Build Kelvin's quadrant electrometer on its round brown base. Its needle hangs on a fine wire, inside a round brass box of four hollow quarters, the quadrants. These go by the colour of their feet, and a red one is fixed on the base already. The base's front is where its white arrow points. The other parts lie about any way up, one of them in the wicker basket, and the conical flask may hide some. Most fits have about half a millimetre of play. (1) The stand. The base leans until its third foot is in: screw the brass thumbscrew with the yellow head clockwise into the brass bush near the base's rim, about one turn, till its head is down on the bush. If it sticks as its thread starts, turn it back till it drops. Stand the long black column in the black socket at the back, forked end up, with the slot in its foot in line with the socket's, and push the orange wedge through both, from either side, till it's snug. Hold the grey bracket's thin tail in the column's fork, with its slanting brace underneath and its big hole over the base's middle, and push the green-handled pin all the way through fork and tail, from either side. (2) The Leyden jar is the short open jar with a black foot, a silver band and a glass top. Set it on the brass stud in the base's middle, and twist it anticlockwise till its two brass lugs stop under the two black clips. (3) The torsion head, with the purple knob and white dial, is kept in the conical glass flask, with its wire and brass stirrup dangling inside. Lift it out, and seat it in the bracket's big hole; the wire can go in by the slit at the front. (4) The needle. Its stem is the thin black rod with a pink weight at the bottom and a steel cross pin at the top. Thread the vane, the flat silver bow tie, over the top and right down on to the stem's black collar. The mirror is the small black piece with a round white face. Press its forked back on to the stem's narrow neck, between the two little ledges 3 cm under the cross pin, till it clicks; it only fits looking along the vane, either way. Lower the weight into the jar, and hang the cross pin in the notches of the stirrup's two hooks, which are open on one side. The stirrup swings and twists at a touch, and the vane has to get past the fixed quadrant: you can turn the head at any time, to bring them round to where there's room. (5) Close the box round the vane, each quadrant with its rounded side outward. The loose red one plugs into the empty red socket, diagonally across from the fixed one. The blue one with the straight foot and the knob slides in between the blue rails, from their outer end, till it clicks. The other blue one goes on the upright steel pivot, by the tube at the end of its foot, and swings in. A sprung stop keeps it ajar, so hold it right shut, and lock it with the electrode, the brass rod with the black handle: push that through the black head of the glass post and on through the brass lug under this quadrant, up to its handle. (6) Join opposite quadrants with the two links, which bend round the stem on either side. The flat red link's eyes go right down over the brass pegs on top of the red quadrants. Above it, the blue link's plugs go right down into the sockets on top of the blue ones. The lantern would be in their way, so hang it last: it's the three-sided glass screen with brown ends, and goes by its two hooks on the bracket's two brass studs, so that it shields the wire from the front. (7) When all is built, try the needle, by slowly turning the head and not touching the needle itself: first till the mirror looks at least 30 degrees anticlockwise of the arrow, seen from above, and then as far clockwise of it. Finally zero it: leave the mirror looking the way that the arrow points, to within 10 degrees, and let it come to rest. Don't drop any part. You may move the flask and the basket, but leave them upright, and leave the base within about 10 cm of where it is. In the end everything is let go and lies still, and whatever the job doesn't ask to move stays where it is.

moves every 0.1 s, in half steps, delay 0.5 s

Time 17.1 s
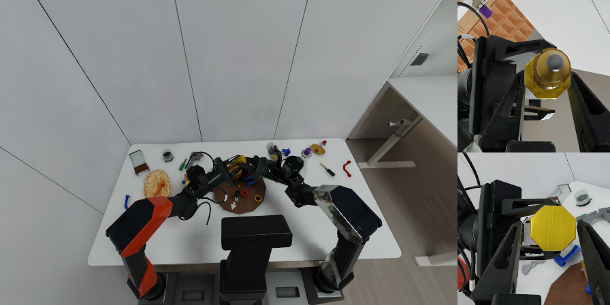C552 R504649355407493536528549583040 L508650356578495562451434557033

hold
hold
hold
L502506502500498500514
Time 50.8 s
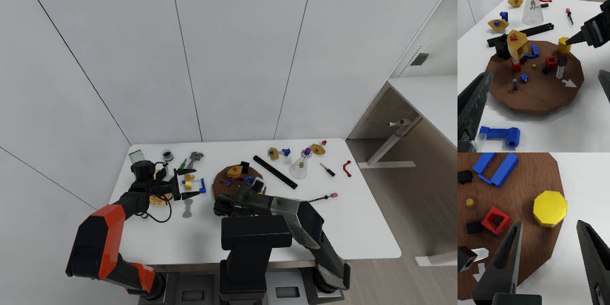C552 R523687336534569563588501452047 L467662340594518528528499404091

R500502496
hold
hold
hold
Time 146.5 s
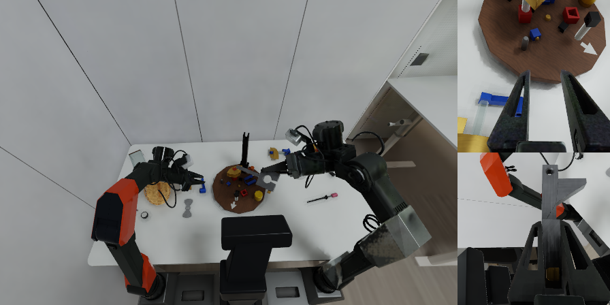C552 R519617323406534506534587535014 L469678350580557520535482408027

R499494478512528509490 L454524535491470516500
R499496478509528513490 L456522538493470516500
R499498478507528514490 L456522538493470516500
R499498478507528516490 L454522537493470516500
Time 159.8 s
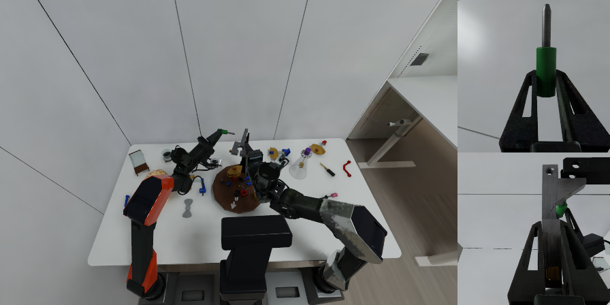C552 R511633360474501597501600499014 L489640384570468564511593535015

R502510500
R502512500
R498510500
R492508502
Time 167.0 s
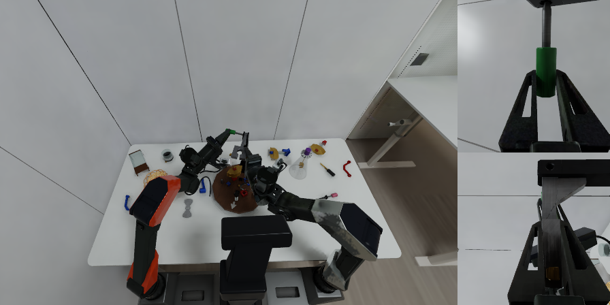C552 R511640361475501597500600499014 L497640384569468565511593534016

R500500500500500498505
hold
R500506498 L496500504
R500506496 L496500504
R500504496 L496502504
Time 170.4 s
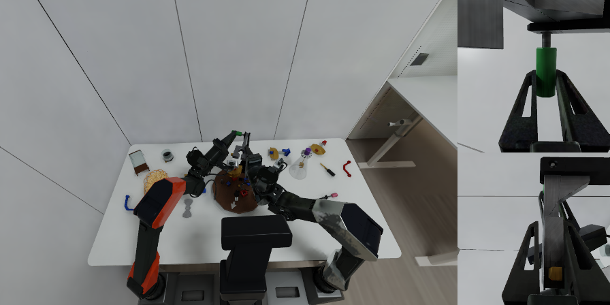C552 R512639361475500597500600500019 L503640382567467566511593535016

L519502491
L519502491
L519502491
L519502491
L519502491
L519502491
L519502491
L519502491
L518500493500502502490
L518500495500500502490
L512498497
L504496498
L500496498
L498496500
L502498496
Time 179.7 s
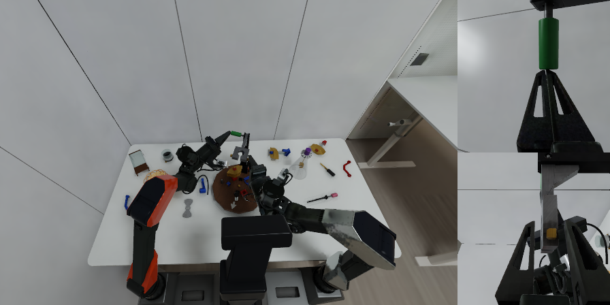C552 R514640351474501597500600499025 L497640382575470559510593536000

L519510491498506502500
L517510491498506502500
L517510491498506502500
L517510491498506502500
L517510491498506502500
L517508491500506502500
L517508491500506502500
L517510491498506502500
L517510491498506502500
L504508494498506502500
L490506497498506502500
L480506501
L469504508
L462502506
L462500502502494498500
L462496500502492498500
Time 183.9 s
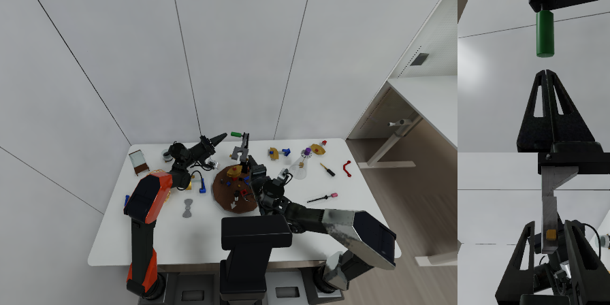C552 R514640351474501597500600499025 L494641381585473546510593535000

L518504497
L518506497
L518506497
L516506495
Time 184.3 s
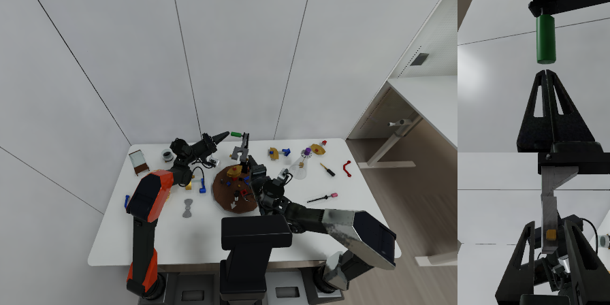C552 R514640351474501597500600499025 L497640381587474543510593536000

L514506495
L514508495
L514506495
L514506495
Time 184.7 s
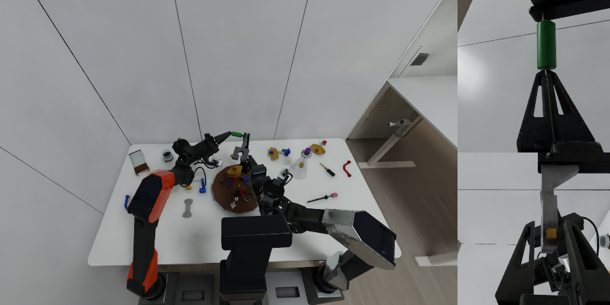C552 R514640351474501597500600499025 L498640381586474543510593536000

L514508495
L512508495
L512506495
L506506496
hold
L486500503
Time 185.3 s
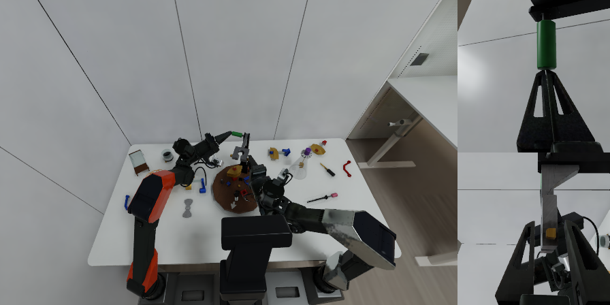C552 R514640351474501597500600499025 L499640382586474544510593536000

L474498507
L463498510
L457496514500494498500
L457494510500494496500
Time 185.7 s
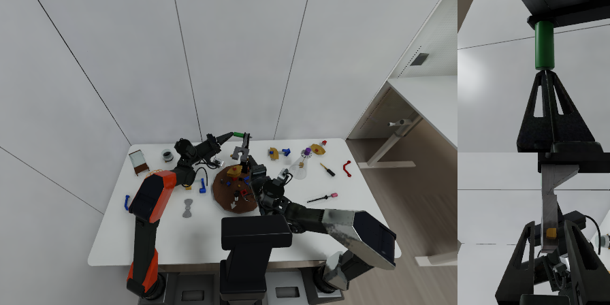C552 R514640351474501597500600499025 L500640381587475543510593535000

L462494502502494496500
L468492498502494498500
L470492498502494498500
L470492498502494498500
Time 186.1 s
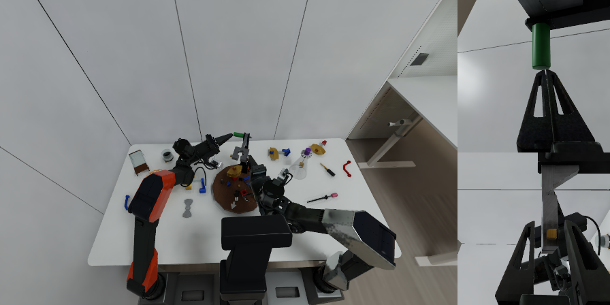C552 R514640351474501597500600499025 L499642380589476540510593534000

L468492500
L470492500
L476490503504496498500
L482490505
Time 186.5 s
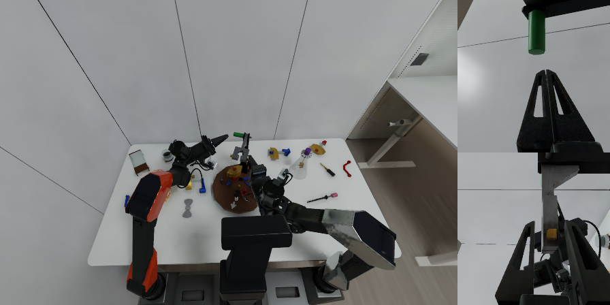C552 R514640351474501597500600499025 L495643380588476540510594534000

L484488507502494498500
L484488505502494498500
L484488505502494498500
L484488505502494498500
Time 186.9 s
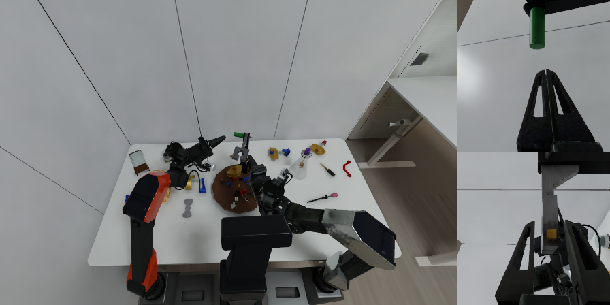C552 R514640351474501597500600499025 L492644379588476541510594534000

L488492505
L494496504
L496498502
hold
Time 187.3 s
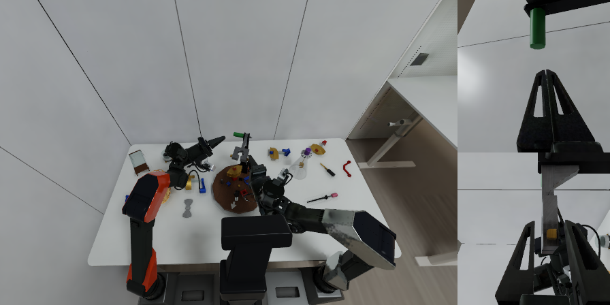C552 R514640351474501597500600499025 L492644378588476540510594534000

hold
hold
hold
R508504500501496486506 L490508503486496495514
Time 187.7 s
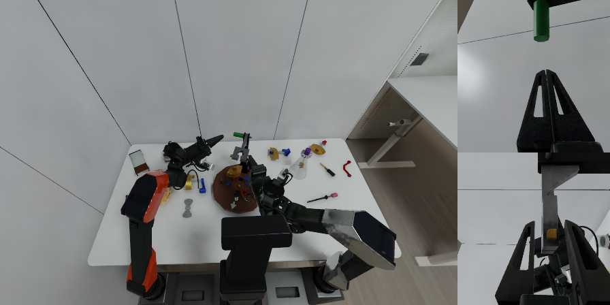C552 R514640351474501597500600499025 L490642379587475542510593535000

R516508501504490472506 L478516505470492490507
R524506501504488466508 L474520505467490488506
R530504502504490468506 L474520505467490488500
R532502502504488468509 L474522505465490488507
R532502502504488468506 L474522505465490488505
R534502502504488470509 L474522505467488488508
R532502502506488470506 L474522505467488488506
R534502502506486468509 L474524505467488486507
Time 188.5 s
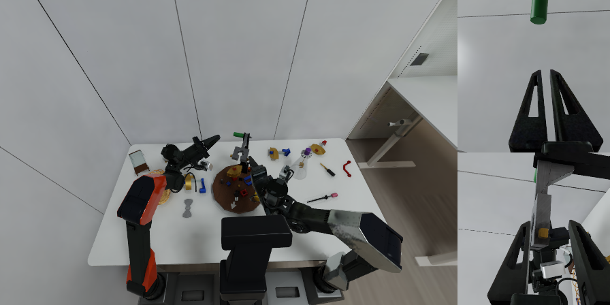C552 R515641350467504594519598502033 L486645380583477551515597518008

R534502502504486470506 L472522504469486486500
R536502502506486472509 L474524505469486486507
R534500504506484472506 L474522503469486486506
R536502504506484472509 L474522503469486486508
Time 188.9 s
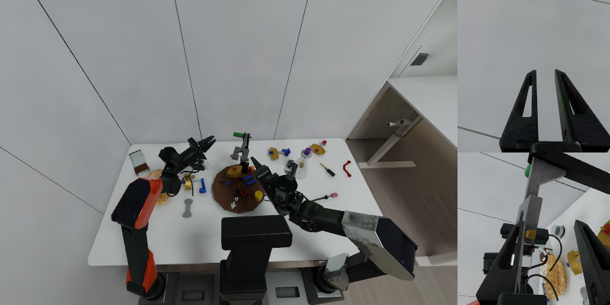C552 R518642350459510591541591508044 L481649382576484562524597496016

R536502504506484472506 L472522504469486486506
R536500504507484474509 L472522504471484484508
R536500504507482474506 L472522504471482484506
R538502504507480474510 L474526503471482484507
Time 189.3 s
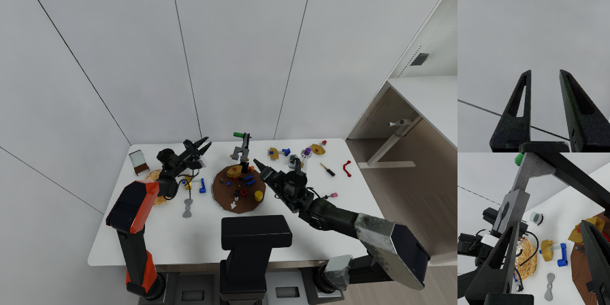C552 R522644349450518585559579518054 L475653383568491573536591477025

R538504504507480476508 L472524502471482484505
R540504506509480478511 L472522504473482484507
R540506506509478478508 L472520504475480485505
R542508508509478480511 L472520504475480485508
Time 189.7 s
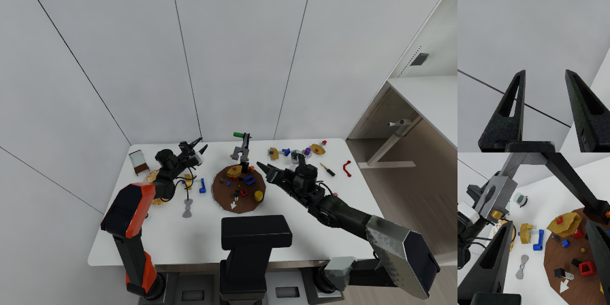C552 R526646349442526577570565531064 L469657385559500581549579464035

R542510508509478482508 L472520504475480485506
R542512508511478485509 L470518506477478485508
R541514510511476487506 L470520506477476485506
R543516510511476491500 L472520506477476485508
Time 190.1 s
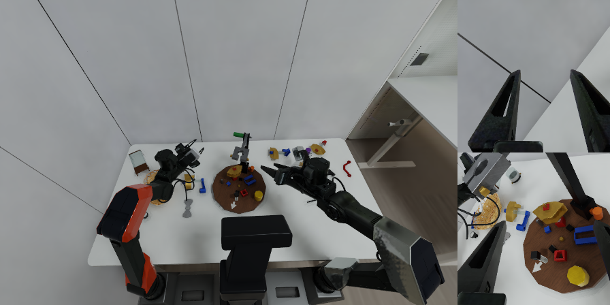C552 R531647348433532567572549548077 L463661386548511587564564457043

R545516513512476493500 L472520506479476485506
R545518513514476497500 L472520506481476485510
R545520513516478499500 L470522506481474485507
R545522513516480503500 L470524506481472485506
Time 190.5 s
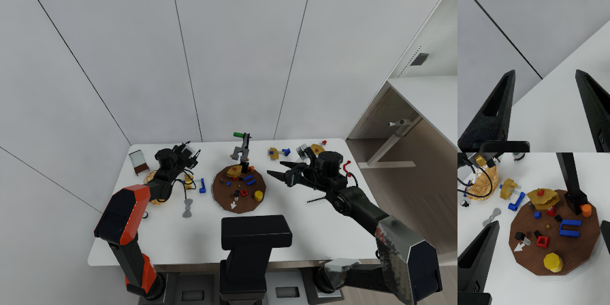C552 R536648347424535555565535567089 L457666387535522591577548459053

R543522510518480507500 L472524506481472485500
R543522510520482509500 L472528506481472487500
R541524510519486511500 L469528508483472487500
R541524510519488513500 L469528508483472487500
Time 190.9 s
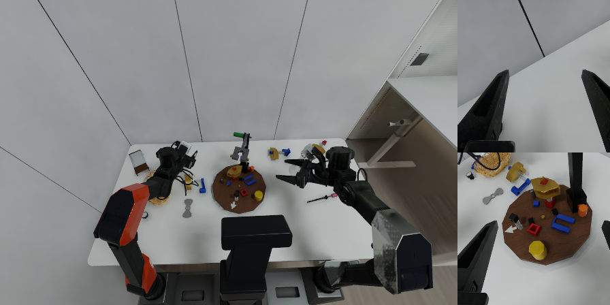C552 R542650346415532542550522584091 L450670388521532592589532468064

R540522508521488515500 L467530508485470487500
R528518510509496511500 L467528508487468489500
R516516509 L468530506487468489500
R506508504 L469530508487468489500
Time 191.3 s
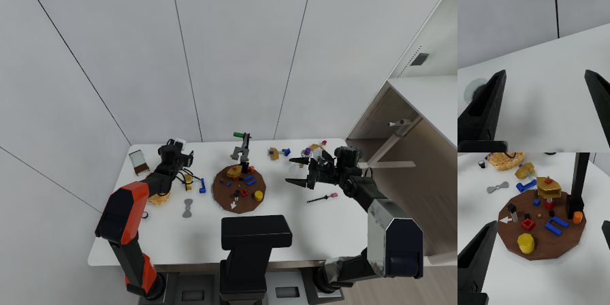C552 R549651346407522531533508594091 L443675389506542590597519485068

R504504502 L467530508488466491500
R504502500 L467530508490466493500
R504502500 L467532508490466493500
L465532508492466494500
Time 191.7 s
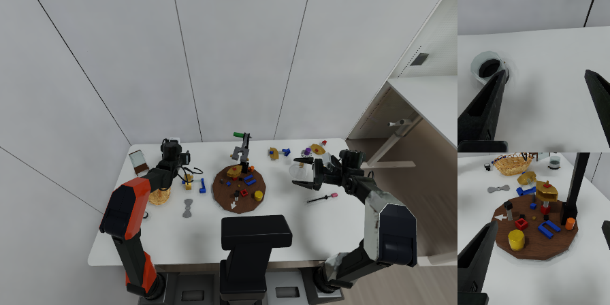C552 R554654346404511526526497597091 L436679390490551585599508506068

L463530508494466496500
L467532510496470498500
L473530513496476500500
L479526511496484500500
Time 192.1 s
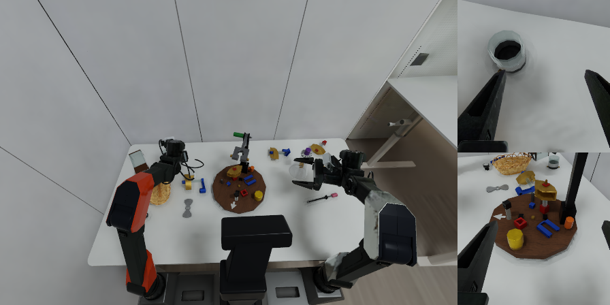C552 R554654347404511527526497596091 L429684391473558577595503531068

L485520513498492500500
L489516513
L493514514
L495514514
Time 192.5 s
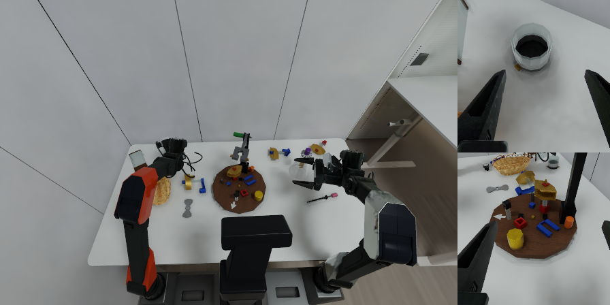C552 R555654347404511527527498596091 L421689392458560568585500552068

L495512514
L493514512
L495512512
L498510508
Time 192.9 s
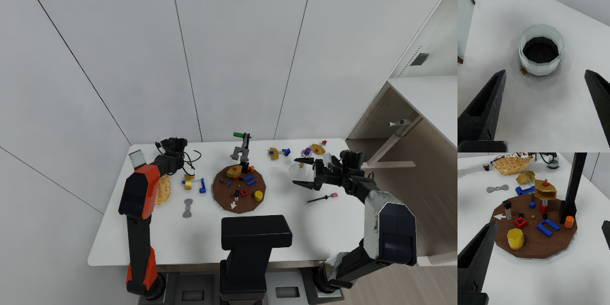C552 R555654347404511527527498596091 L418693394454561565582501557068

L502506504
L502504502
L502504502
L502504502
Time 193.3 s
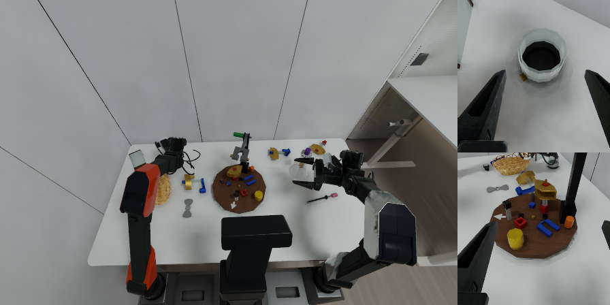C552 R555654347404511527527498596091 L417694396454561565582501558068

L502504502
hold
hold
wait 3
L498492492500516500500
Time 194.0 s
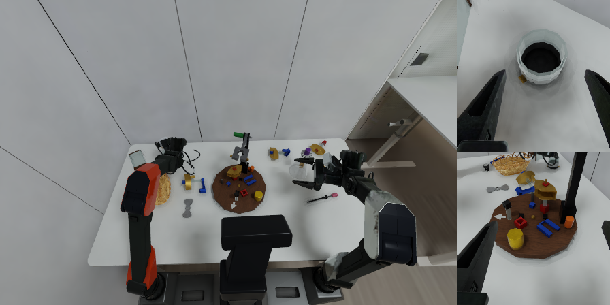C552 R555654347404511527527498596091 L417695397454561565582501557068

L495486482500532498500
L486480471502534498500
L484478471502532500500
L485486475500532500500
L485492481500532498500
L486500495500518500500
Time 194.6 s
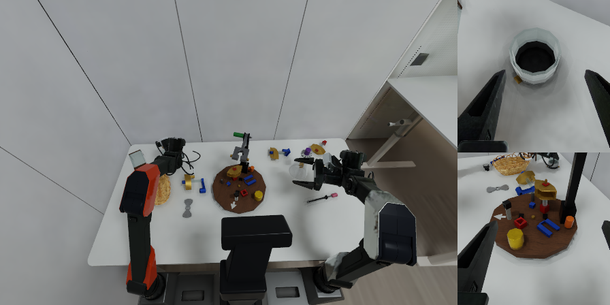C552 R555654347404511527527498596091 L418695397461562568587501549068

L486506503
L493510510
L497514512
L499510512
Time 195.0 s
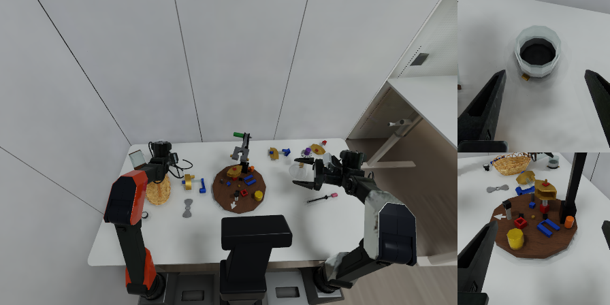C552 R555654347404511527527498596091 L417692393480561576597500525068

L497510512
L497508510
L498506506
hold
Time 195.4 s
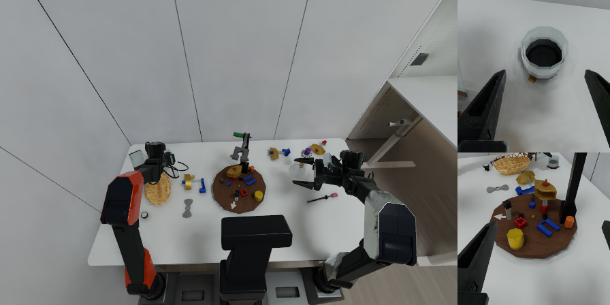C552 R555654347404511527527498596091 L414693394483561577598501521068

hold
hold
hold
L497508510
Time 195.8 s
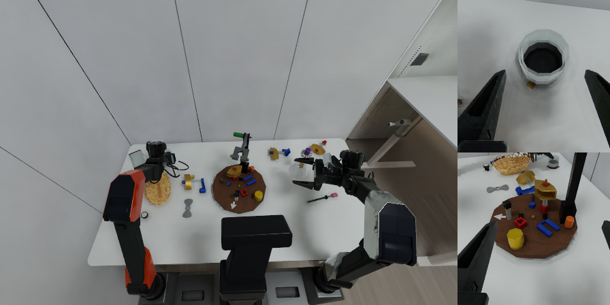C552 R555654347404511527527498596091 L414695396484561577598501520068

L495514518
L495520520500498500500
L495516516
L497512514
L497508512
L497508510
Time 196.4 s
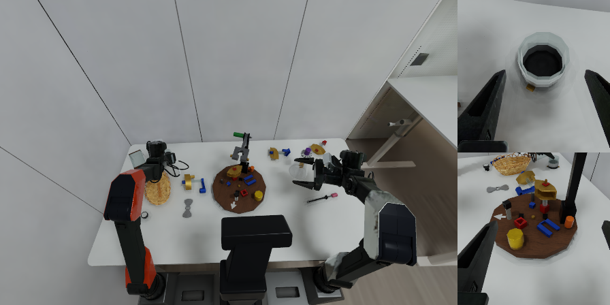C552 R555654347404511527527498596091 L414696397484561577598501520068

L497508510
L495508512
L495508510
L498506504
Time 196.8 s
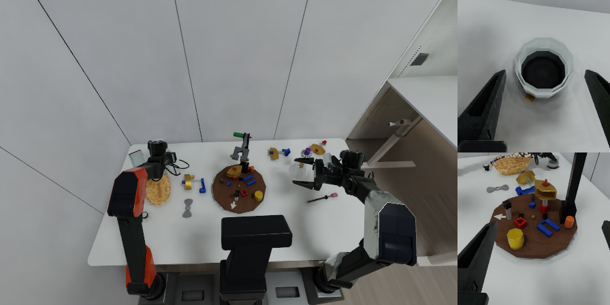C552 R555654347404511527527498596091 L413699400483561577598501521068

hold
L500500500500500500460
L500500500500500500460
L500500500500500500460
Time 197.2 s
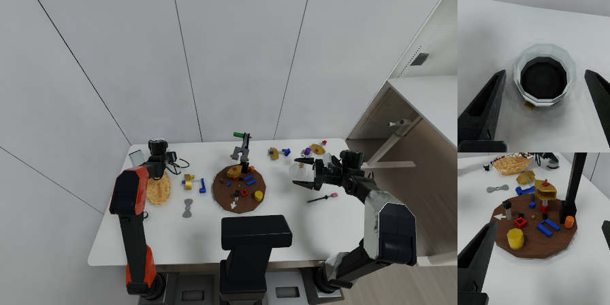C552 R555654347404511527527498596091 L413700402483561577598501521068

L500500500500500500460
L500500500500500500460
L500500500500500500460
hold
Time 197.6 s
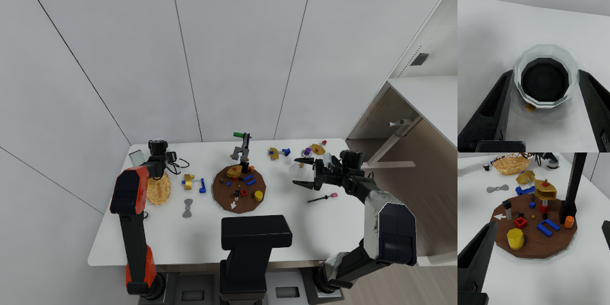C552 R555654347404511527527498596091 L413700402483561577598501521052

hold
hold
hold
L500484500
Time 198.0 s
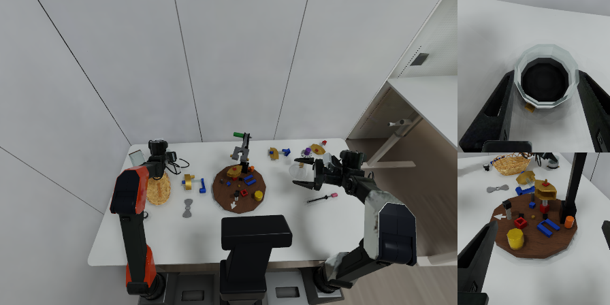C552 R555654347404511527527498596091 L413700402483561577598501521050

L500468500
L504456500
L506446502504502498490
L506462500
L504480500
L502494498
L502496498
L502494500
